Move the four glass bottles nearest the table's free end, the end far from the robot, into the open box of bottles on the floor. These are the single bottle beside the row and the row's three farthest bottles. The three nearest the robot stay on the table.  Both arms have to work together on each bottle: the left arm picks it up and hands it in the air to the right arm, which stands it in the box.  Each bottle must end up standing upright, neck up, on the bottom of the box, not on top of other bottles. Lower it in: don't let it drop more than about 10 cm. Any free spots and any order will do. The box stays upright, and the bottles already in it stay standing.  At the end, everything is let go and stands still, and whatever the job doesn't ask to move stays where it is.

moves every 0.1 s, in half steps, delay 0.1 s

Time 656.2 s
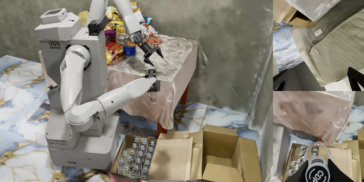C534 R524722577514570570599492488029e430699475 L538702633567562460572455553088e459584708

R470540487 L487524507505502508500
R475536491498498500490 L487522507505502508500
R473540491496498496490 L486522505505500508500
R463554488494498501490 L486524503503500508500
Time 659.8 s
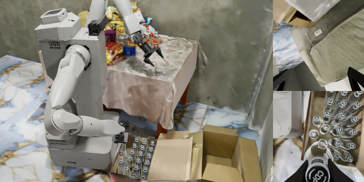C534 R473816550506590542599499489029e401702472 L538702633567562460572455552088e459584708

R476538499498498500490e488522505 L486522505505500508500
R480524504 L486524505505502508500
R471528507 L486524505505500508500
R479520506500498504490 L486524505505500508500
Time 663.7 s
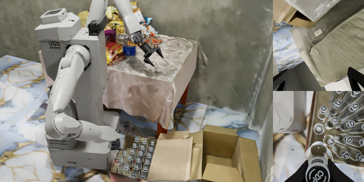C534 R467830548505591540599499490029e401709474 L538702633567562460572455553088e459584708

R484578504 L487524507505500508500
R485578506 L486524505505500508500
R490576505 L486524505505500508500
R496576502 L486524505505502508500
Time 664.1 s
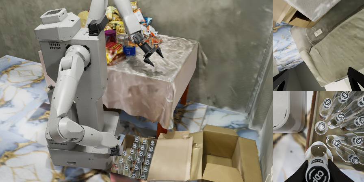C534 R464843548503591540599501490029e402717477 L538702633567562460572455553088e459584708

R500578500 L486522505503500508500
R498552502 L487524507503500508500
R494554505 L487524507505502508500
R495564507 L486524505505500508500
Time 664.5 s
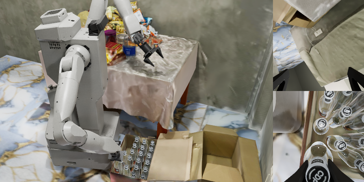C534 R465855549504591541599500490029e404726481 L538702633567562460572455553088e459584708

R496580496e500558534 L486522503505500508500
R496556498e497542524 L486524505505500508500
R487554509 L486522505505500508500
R485566512 L486522505505500508500
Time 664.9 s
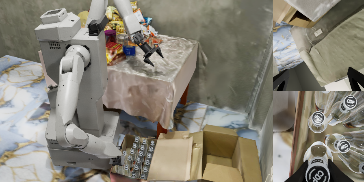C534 R466867548505591540599499489029e405735486 L538702633567562460572455552088e459584708

R494572501 L487524507503500508500
R496560500 L485524506503500508500
R497548508 L486524505505502508500
R496540502 L487522507505500508500
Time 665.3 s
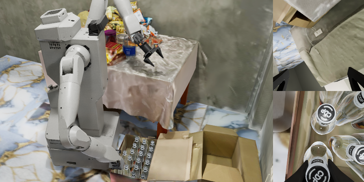C534 R465880548504591541599501490029e407742492 L538702633567562460572455553088e459584708

R494536499 L486524505505500508500
R494520503 L486524505505502508500
R494510499 L486524505505502508500
R494506499500500500514 L486522505503500508500
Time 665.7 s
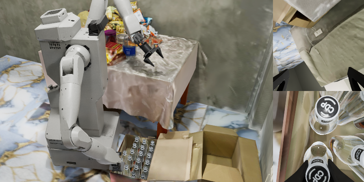C534 R465883548503591541599501490029e408745494 L538702633567562460572455553088e459584708

R496506498500500500513 L485524506505500508500
R494506501500500500512 L485524506505500508500
R492508497 L486524505505502508500
R491508495 L487524507505500508500
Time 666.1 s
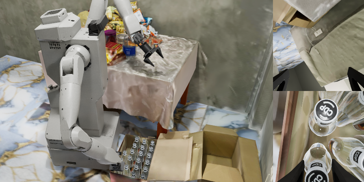C534 R465883549504591542600500490041e408745494 L538702633567562460572455552088e459584708

R491508495 L487524507505500508500
R491508495 L486524505503500508500
R494488497 L486524505503500508500
R496468496 L486524505505502508500
R496436500 L486522505505502508500
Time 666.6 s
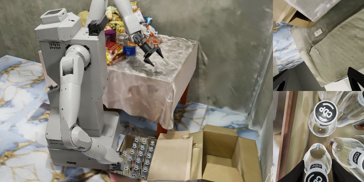C534 R465882550504591542599500490041e407744493 L538702633567562460572455552088e459584708

R495416486 L486522505505500508500
R498402480 L486522505505500508500
R496400482e471432457 L486524505505500508500
R497414486e474444467 L486524505505502508500
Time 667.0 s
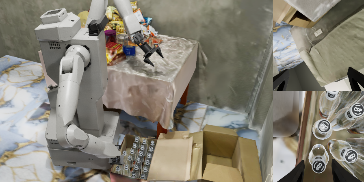C534 R465865551504590542599500490041e404735486 L538702633567562460572455552088e459584708

R491432491 L486524505505500508500
R475472493 L485524506503500508500
R481496492 L485524506503502508500
R491504495 L487524507505500508500
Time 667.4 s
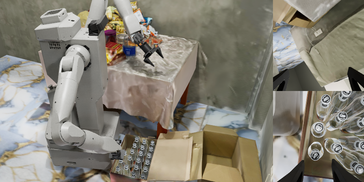C534 R467853549506591542599499490041e402726481 L538702633567562460572455553088e459584708

R492504497 L486522505505500508500
R492502499 L486522505505500508500
R492502497 L486524505505500508500
R494502499 L486524505505502508500
R494502499 L486524505503500508500
R494502499 L487522507503500508500
R494502499 L487524507505500508500
R494502499 L486524505505500508500
R494502499 L486524505505502508500
R496502498 L486522505505500508500
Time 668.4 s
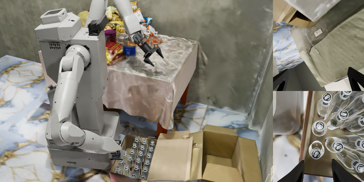C534 R466853549505591542599499490041e401726481 L538702633567562460572455553088e459584708

L486522505505500508500
L486524505505502508500
L486524505503500508500
L485524506503500508500
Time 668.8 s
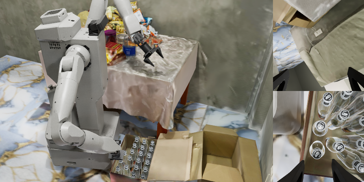C534 R466853549505591542599500490041e401726481 L538702633567562460572455553088e459584708

L485524506505500508500
L487524507505500508500
L487524507505500508500
L486524505505502508500
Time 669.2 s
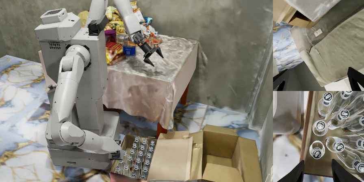C534 R466853549505591542599500490041e401726481 L538702633567562460572455553088e459584708

L486524505505502508500
L486524505505500508500
L486524505505500508500
L486524505505500508500
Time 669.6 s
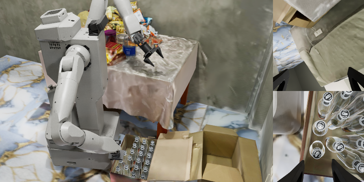C534 R466853549505591542599500490041e401726481 L538702633567562460572455553088e459584708

L486522505503502508500
L486522505503502508500
L486524505505500508500
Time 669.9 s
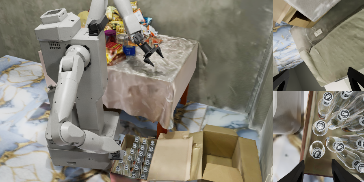C534 R466853549505591542599500490041e401726481 L538702633567562460572455553088e459584708

L485524506505500508500
L485524506505500508500
L486522505505500508500
L487524507505500508500
L486524505505502508500
L486524505505502508500
L486524505503500508500
done
